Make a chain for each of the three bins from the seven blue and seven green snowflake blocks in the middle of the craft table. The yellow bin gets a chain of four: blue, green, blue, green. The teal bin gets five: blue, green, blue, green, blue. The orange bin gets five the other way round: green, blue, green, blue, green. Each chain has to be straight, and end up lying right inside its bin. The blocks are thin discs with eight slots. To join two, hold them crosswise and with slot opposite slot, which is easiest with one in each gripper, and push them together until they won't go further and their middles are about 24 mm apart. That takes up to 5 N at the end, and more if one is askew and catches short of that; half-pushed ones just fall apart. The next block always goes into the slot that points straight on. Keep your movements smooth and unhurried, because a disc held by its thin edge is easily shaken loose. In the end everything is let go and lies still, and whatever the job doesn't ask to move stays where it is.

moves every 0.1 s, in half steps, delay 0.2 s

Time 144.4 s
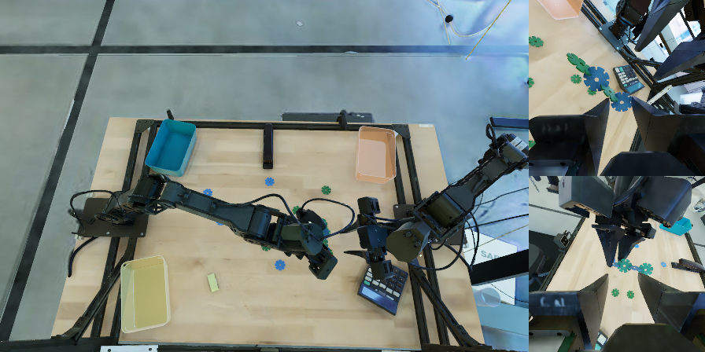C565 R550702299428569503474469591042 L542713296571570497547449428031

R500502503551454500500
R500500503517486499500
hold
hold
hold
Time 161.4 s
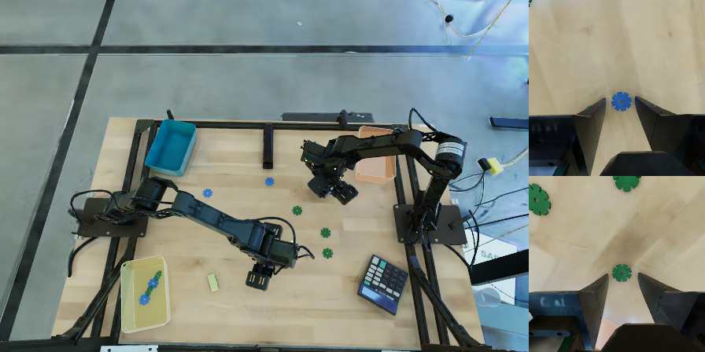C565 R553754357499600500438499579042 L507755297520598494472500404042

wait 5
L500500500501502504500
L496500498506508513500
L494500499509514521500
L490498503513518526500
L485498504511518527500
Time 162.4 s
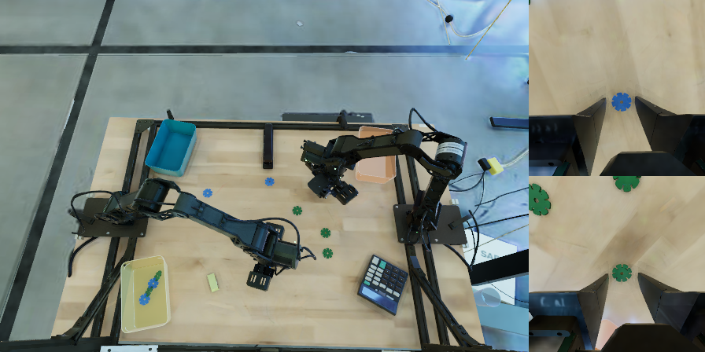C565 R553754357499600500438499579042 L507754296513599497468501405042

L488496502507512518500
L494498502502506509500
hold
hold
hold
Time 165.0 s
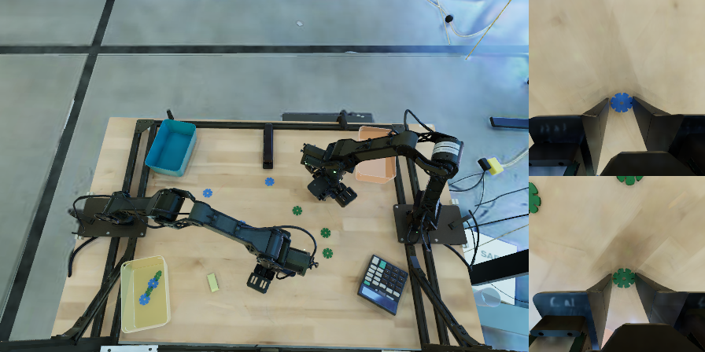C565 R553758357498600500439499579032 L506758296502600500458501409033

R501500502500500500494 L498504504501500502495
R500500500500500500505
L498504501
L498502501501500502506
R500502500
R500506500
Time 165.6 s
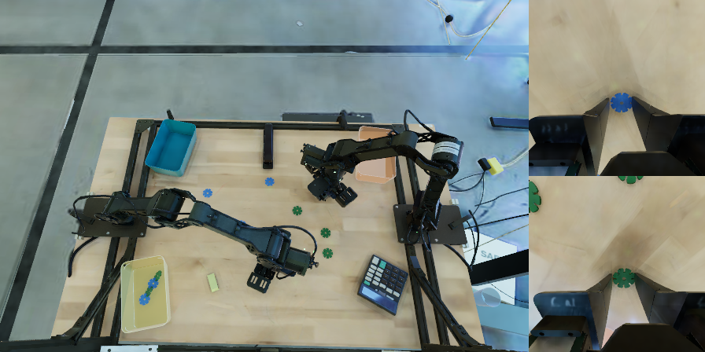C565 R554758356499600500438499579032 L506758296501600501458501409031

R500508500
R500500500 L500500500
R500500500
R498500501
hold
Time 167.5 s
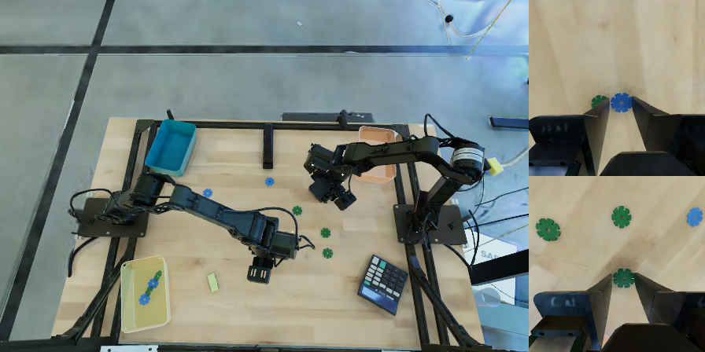C565 R544748351475597502438482577032 L505748302520598492486494401031

R449448469503496526500 L494448525484470480500
R448448467502498524500 L496448527484470480500
R447450468502498524500 L497446528484468480500
R443448471501496527500 L497448528484468480500
R443448474503496526500 L497448528485470481500
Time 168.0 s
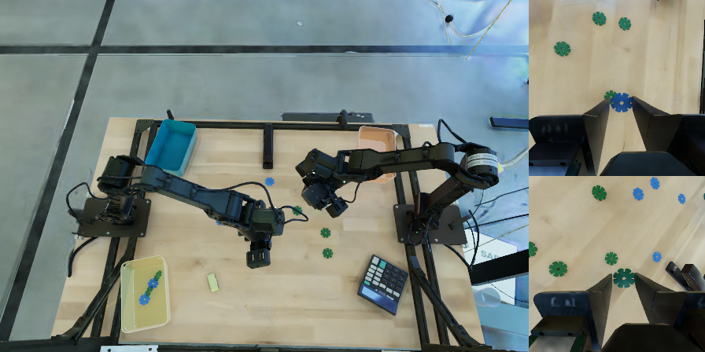C565 R531735342454589502442468575032 L504736309539591488512482402031

R444448475503498526500 L498448527485470481500
R444448478503498526500 L501448527485468478500
R443448479501498527500 L502448532485468478500
R445450482503496526500 L505450529485470481500
R448454486503496526500 L509450524485470481500
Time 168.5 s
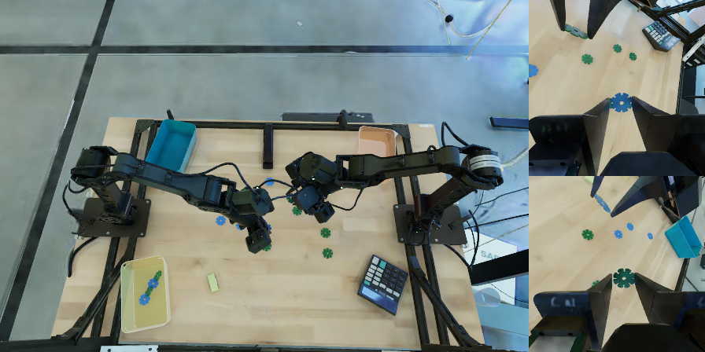C565 R517723336436576503449454572032 L504724316557581491534466412031

R457462491501498514500 L511460520484468480500
R464470493 L513466513484468480500
R473478496 L511476507490482488500
R482484499 L508480504498494494500
R492492496 L502488503
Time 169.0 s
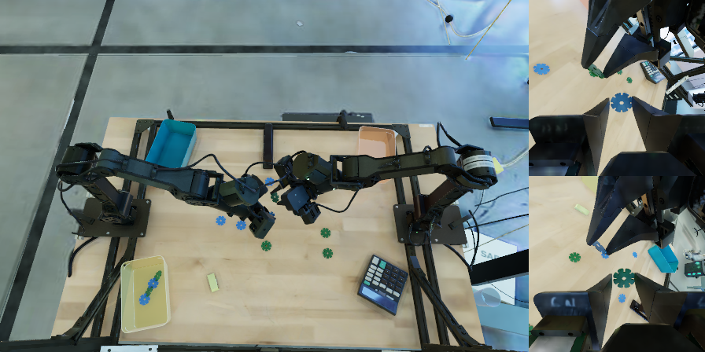C565 R507714334428569502452448571032 L507715321570571499549451428031

R498498494 L502494506
R499500493 L499498506
R499500496 L500496503
R500500497 L500498503
R501498494 L501496504
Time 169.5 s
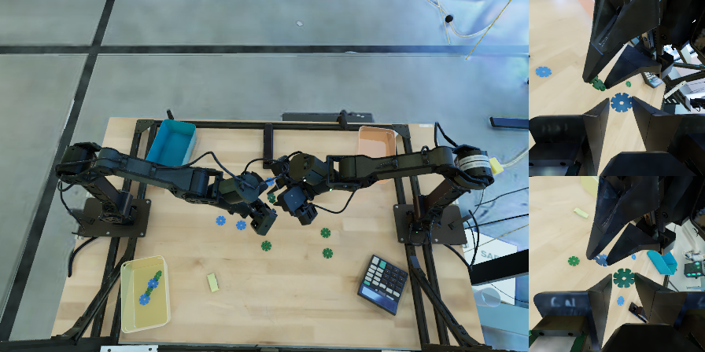C565 R506714332428569502452448571032 L507714322571571499548451427031

R501500494 L499496506
R499500496 L500496503
L500496500
L500496497
L500496497
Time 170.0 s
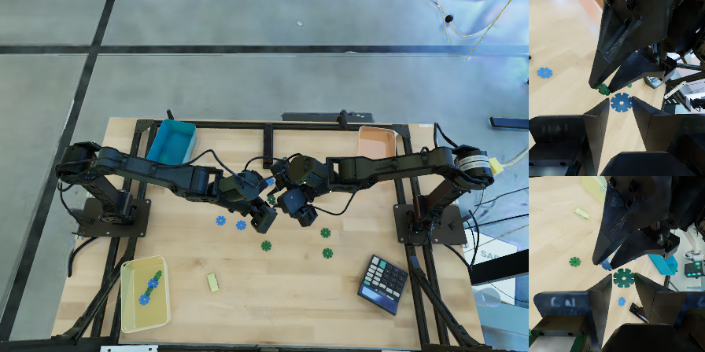C565 R506714332428569502452448571031 L508714323571571499548451427031

L500496500
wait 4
R502498499
R502500493
R504500492
R503500495
R502500496
R501502494
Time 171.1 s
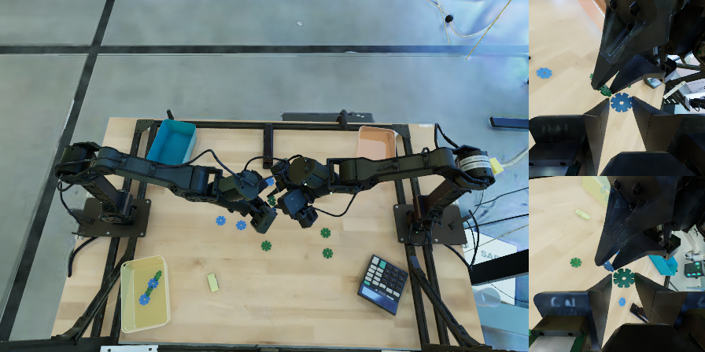C565 R506713331428569502452448571032 L508714323571570499548451427031

R501500492
R501500494
R501500494
R501500494
R499500493
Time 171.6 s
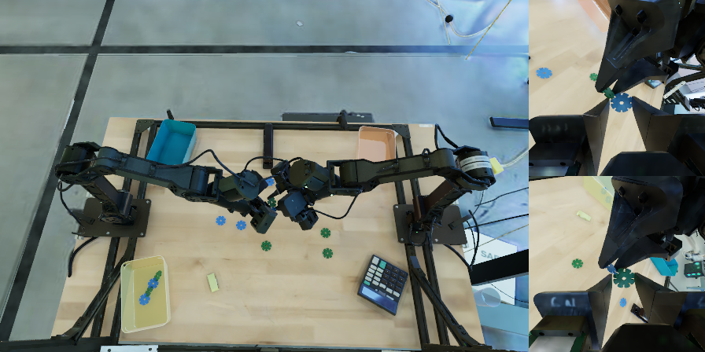C565 R506713329428569502452448571032 L508714323571570498547450427031

R500500490
R501500492
R500500490
R501502494
R499500493
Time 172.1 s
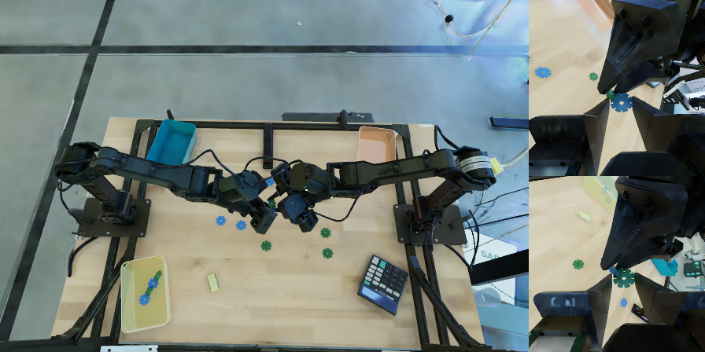C565 R506713328428569503453448571032 L507714323571571498547450427031

R500500490
R501500489
R499500493
R498500491
R500500490
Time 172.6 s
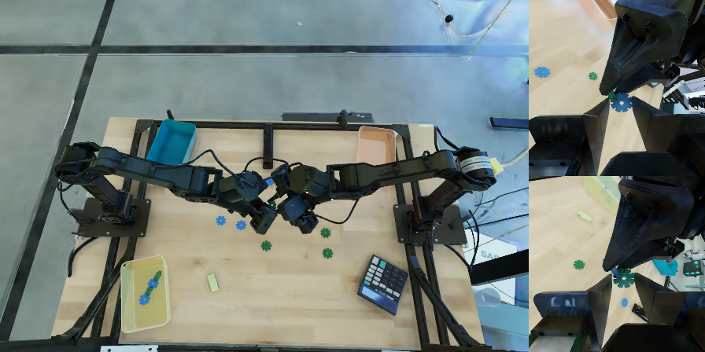C565 R506714327428569504453447571032 L507714322571571497547450427031

R498498488
R500498490
R499500493
R499500496
R499500496
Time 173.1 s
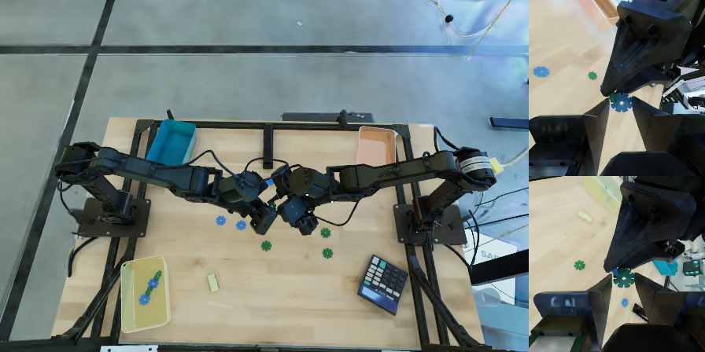C565 R506714326428569505454447571032 L507714322571571497547450427031

R499500493
R499500493
R499500493
R499500496
R501498494
R499500493
R499500493 L501498494500500500514
R499500493 L500500487501500502512
R501500494 L495496491500498500507
L489496493
L473480498
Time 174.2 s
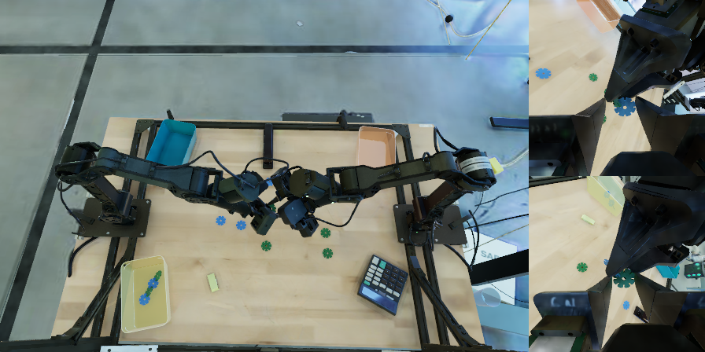C565 R506713325428569502452448571032 L507713321571570499547451427042

L460466498
L449452497
L442448498
L462468497
L488490497
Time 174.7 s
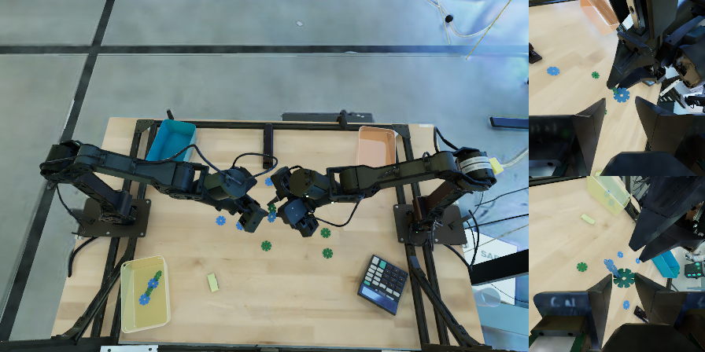C565 R506714325428569502452448571032 L498704322571570499548451427042

L499502496
L499502496
L499502496
L498504497
L499502498
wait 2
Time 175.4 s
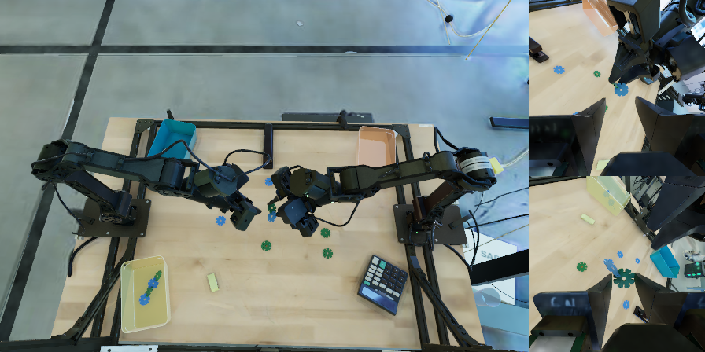C565 R506714325428569503452448571032 L496703322571570499548451427042

R498500501468532502500
R498498501436562503500
R499500498417578505500
R499500498418576504500
R502504499417576502500
R502500499417576502500
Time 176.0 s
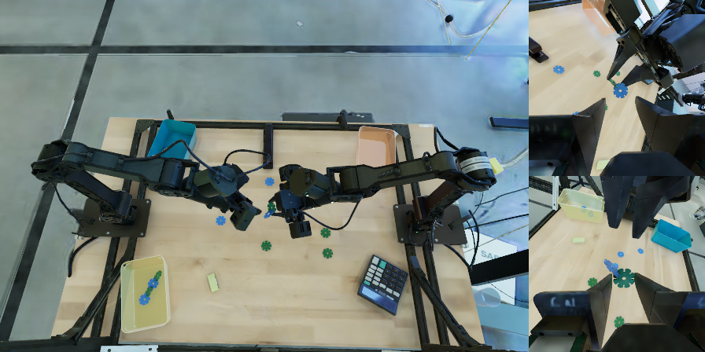C565 R505713326428569505497490599032 L496702322571570499548451427042

R500502500418576504500
R499500498418576504500
R499502498418576504500
R502502499418576504500
R502502499417576502500
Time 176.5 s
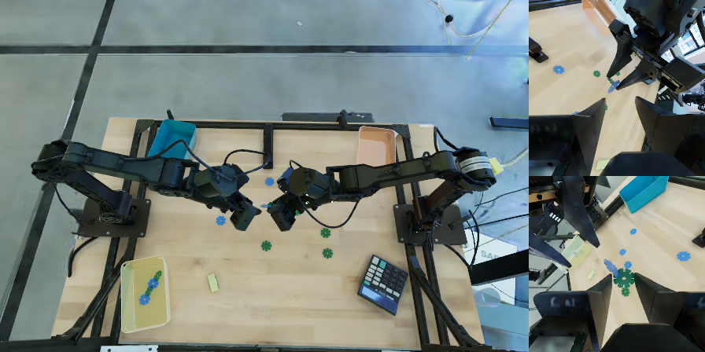C565 R506713327429571505557553563032 L496702322571570499547451427042

R500500500417576502500
R499500498418576504500
R500500500418576504500
R502502499418576504500
R499500498418576504500
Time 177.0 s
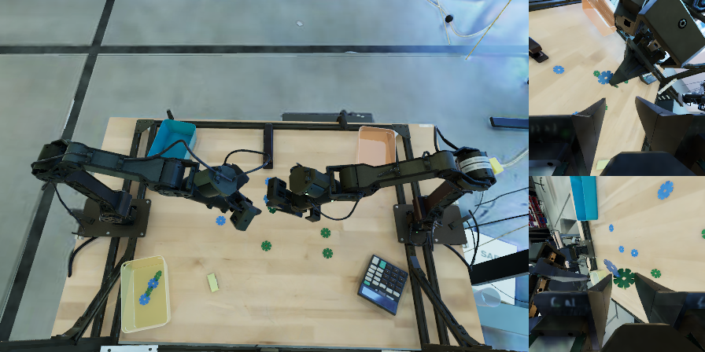C565 R506714328431572504568567471032 L496702322571570499547451427042

R499500498450546502500
R500498500483516501500
hold
hold
hold
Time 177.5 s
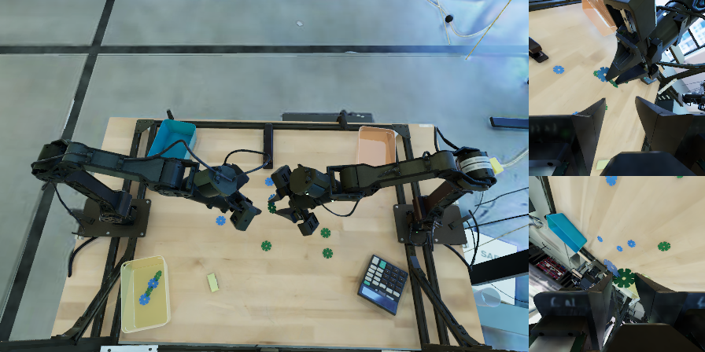C565 R507715327431572503549550429032 L496702322571570499547451427042

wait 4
L494538505501500514500
L469630519505500547500
L422726537507500586500
L370756542507500607500
L348710534502500601500
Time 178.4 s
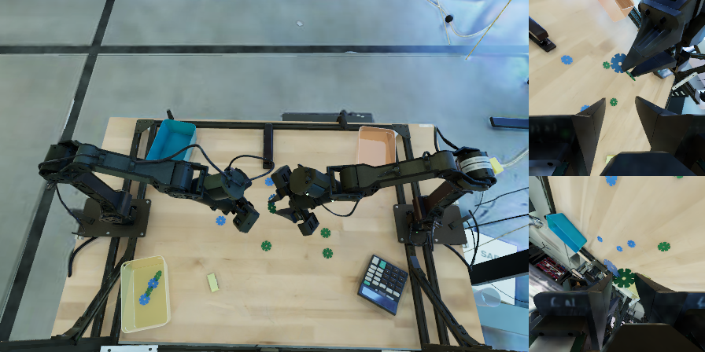C565 R507715327431572503549550429032 L489726326547588501560469426042

L382626522498500568500
L446550510498500530500
L488510502
hold
hold
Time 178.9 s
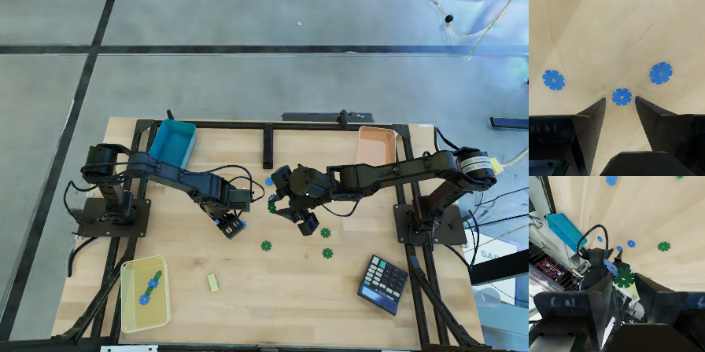C565 R507715327431572503549550429032 L466754330499600501568501426042

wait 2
L500506500
L500512500
L502512499
L500510500
L500510500
L500506500
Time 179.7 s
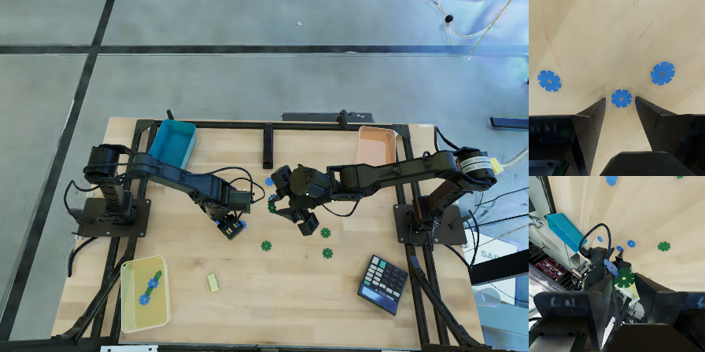C565 R507715327431572503549550429032 L466756330499600501567501426042

L500506500
L500508500
L500508500
hold
hold
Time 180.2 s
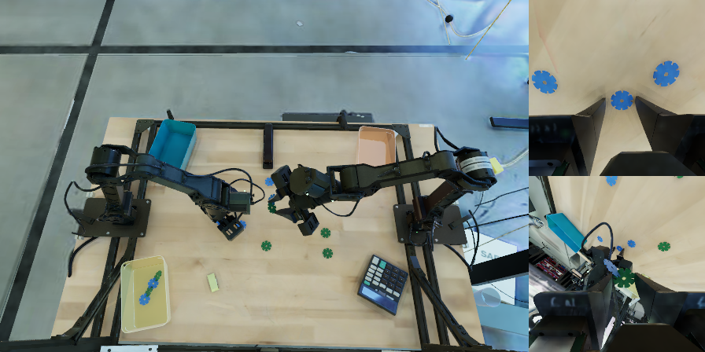C565 R507715327431572503549550429032 L466758330499600501567501426042

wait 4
L500500500500502500493
L501500502500502500493
L500500500500502500491
L500500500500500500495
hold
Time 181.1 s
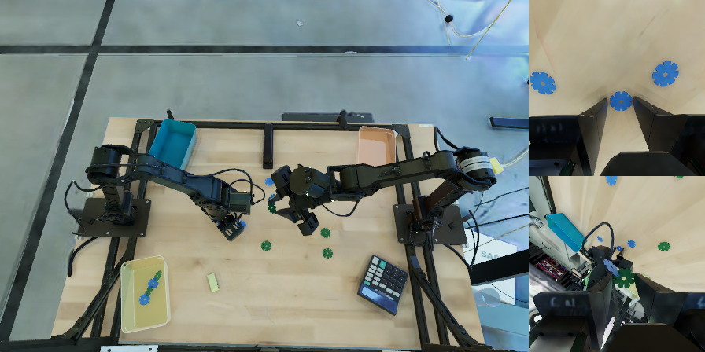C565 R507715327431572503549550429032 L466758330499600500567501426035

hold
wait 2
L500500500500500500494
L500500500500500500494
L500500500500500500495
hold
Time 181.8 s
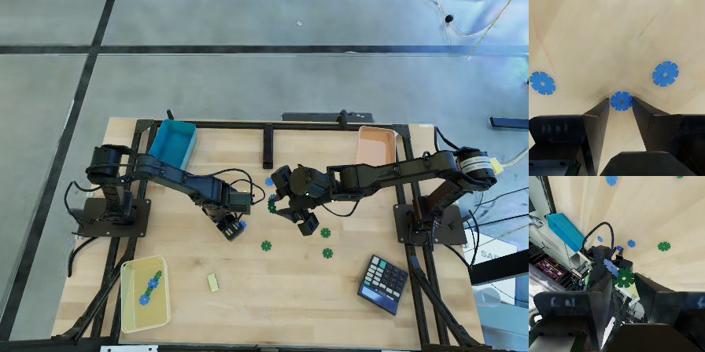C565 R507715327431572503549550429032 L466758330499600500567501426031

hold
L500500500500500500506
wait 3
L500492500
L500486500
L514476492499500483500
L525468483498500468500
L546446468497500461500
L560430460497498461500
L569420458499498460500
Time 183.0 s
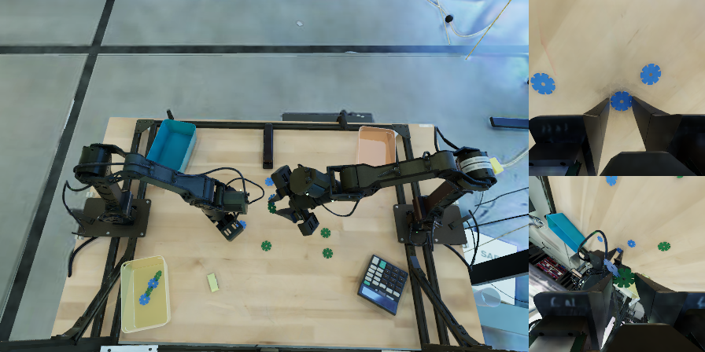C565 R507715327431572503549550429032 L470752327515599500566490426031

L568420461497500461500
L572418465497500461500
L573418467497500461500
L576420473499498460500
L575420476497498461500
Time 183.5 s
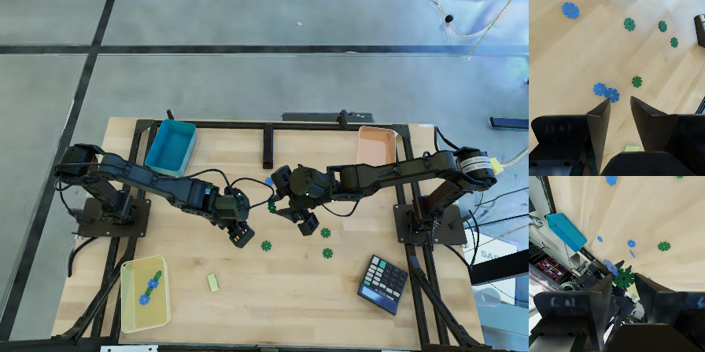C565 R507715327431572503549550429032 L488733318546589499560468426027

L500500500500500500500
L500500500500500500500
L506494498
L517478492500500490500
L502496499
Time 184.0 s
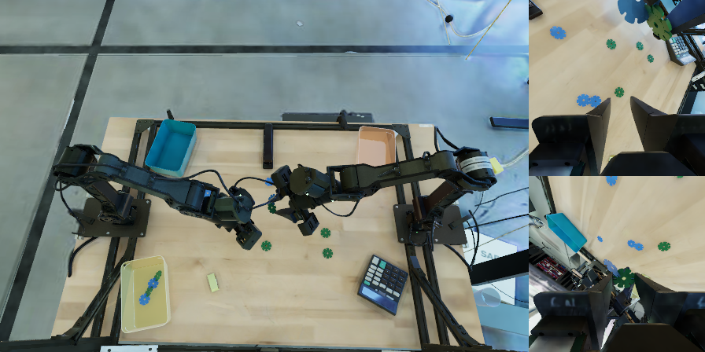C565 R507714327431572503549550429032 L496726315557582499555460427027

hold
hold
hold
L501498502499500498515
L501498502499500498515
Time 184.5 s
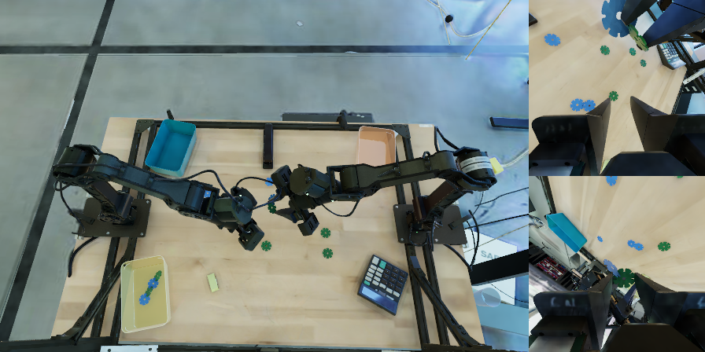C565 R507714327431572503549550429032 L496726315557582499556461427027

L500500500500500500510
hold
hold
hold
hold
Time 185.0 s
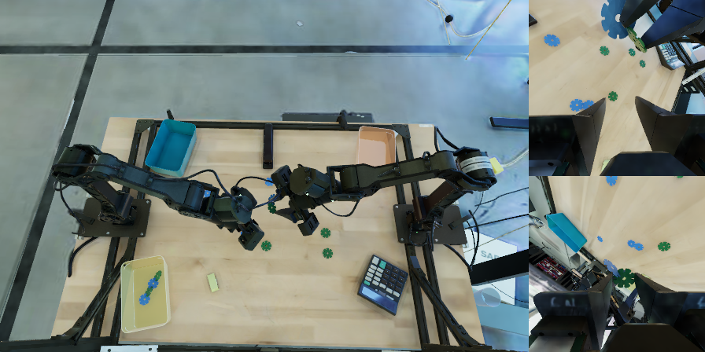C565 R507714327431572503549550429032 L496725315558582499555460427042

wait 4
R501480520
R501442558
R504430569
R504458537
R502492506
hold
hold
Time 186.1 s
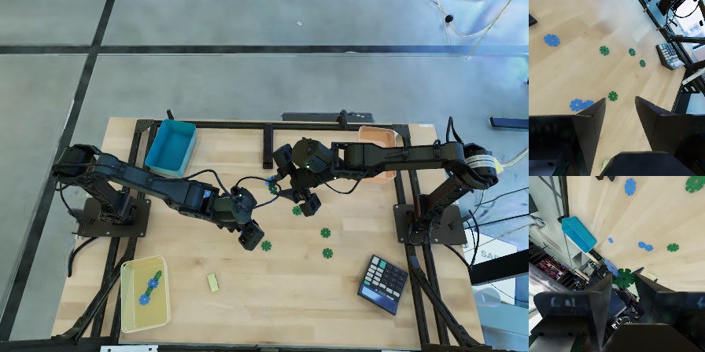C565 R507704337430572502549550429032 L496725315558582499555460427042

hold
L500502500498498501500
L500508500494494505500
L498516501490486510500
L497522502486478514500
L498530504481472518500
L497536505479464522500
L494540505478458523500
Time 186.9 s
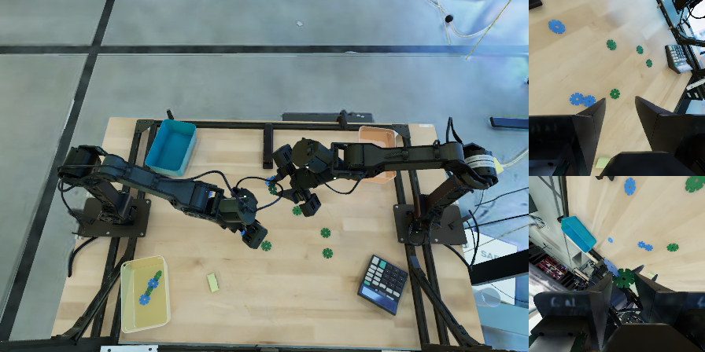C565 R507704337430572502549550429032 L495730316550587499569460439042

L489544506479454525500
L491544507480452526500
L489544506481448528500
L488544507482446529500
L485544507484446528500
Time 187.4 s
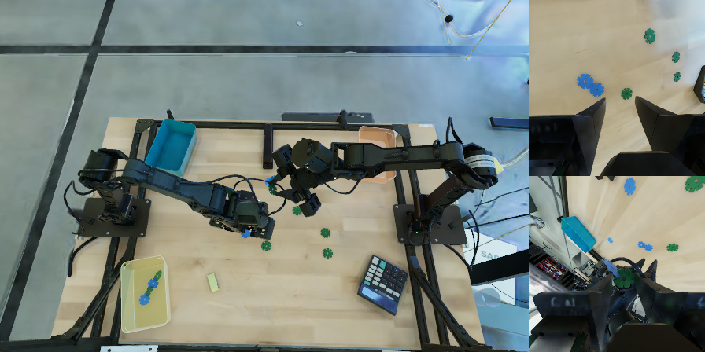C565 R507704337430572502549550429032 L493741317530595500593471479042

L483540508487448526500
L485534507490452523500
L485530507493456523500
L487526506495460519500
L488522504497466515500
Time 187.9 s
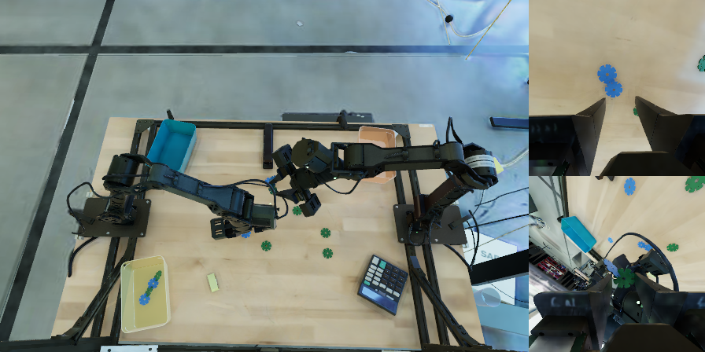C565 R507704337430572502549550429032 L488751319508600500597492524042

L491516502497476512500
L496510501499486508500
L498504501500494503500
hold
hold
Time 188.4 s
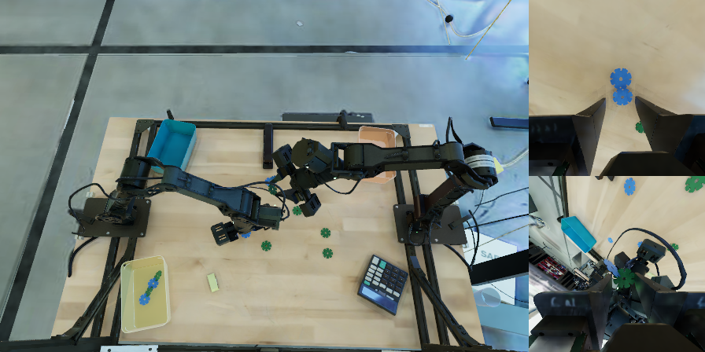C565 R507704337431572502549550429032 L486754320499600499591501541042

hold
hold
L501504502
L502512503
L502516503
L501516502
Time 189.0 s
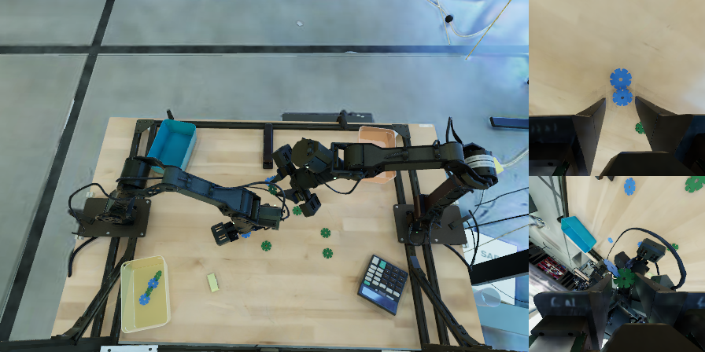C565 R507704337431572502549550429032 L486755320500600499591501542042

L500516500
L500518500
L500516500
L500510500
L496508501
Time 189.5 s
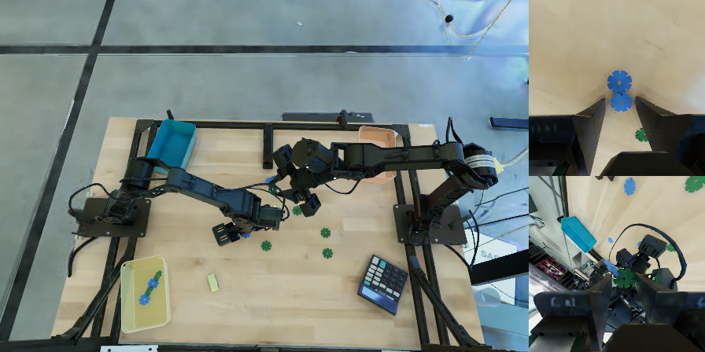C565 R507704337431572502549550429032 L487758320500600499591500542042

L497504500501500502489
L497502500500500503489
L496504501500500503493
L496504501
L494506499
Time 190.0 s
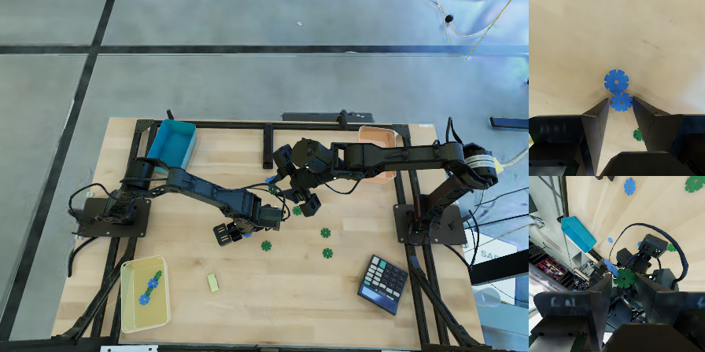C565 R507704337431572502549550429032 L488758321501600499591499542033

L496504498
L497502500501502502494
L497502500500502503494
L496502501500500503495
L496502501
L497504500
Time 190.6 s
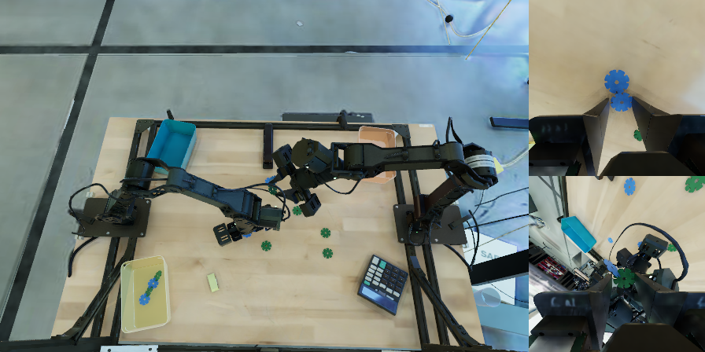C565 R507704337431572502549550429032 L487758320500600499591500541031

L496504498500500500506
hold
hold
L498500501
L500500500
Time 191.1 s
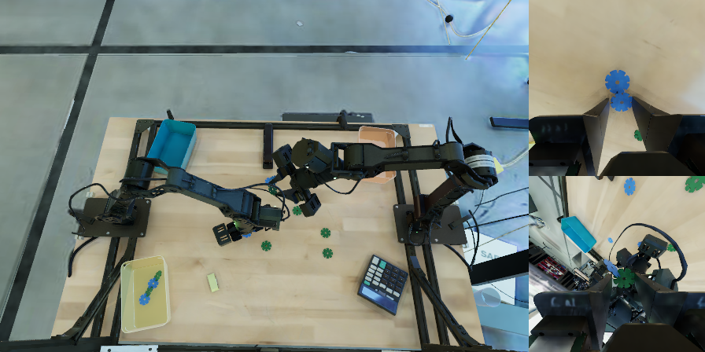C565 R507704337431572502549550429032 L487758320501600500591499541031

L500500500
hold
hold
hold
hold
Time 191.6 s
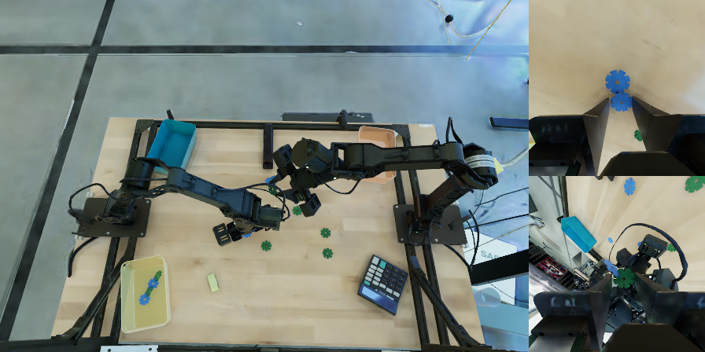C565 R507704337431572502549550429032 L487758320501600500591500541031

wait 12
L500500500500500500514
L502500499500500500511
L502498499500500500508
L503494500
L503484500
L503472500
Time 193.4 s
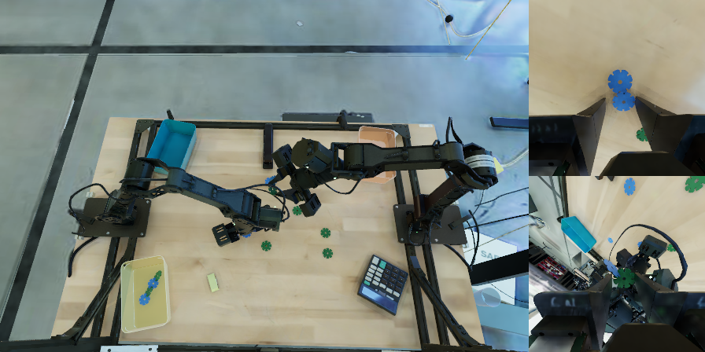C565 R507704337431572502549550429032 L486758320499600499591501541042

L504476499
L504490499
L504496499
L504496502
L503496500
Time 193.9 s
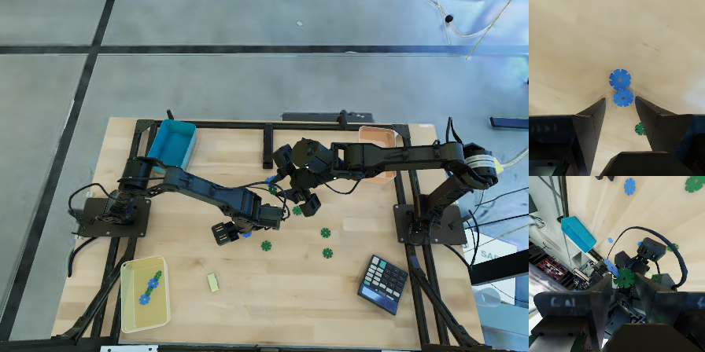C565 R507704337431572502549550429032 L487755320499600499591501541042

L504496499
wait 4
L501504502
L501512504
L501516502498500501500
L500518500
L498518501
L500516500
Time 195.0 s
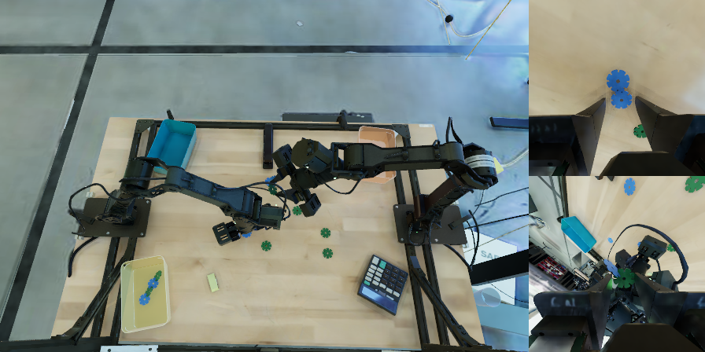C565 R507704337431572502549550429031 L487757320499600499591501542042

L500514500
L497512500
L496508501500500503489
L496504501500500503489
L497506500501500502493
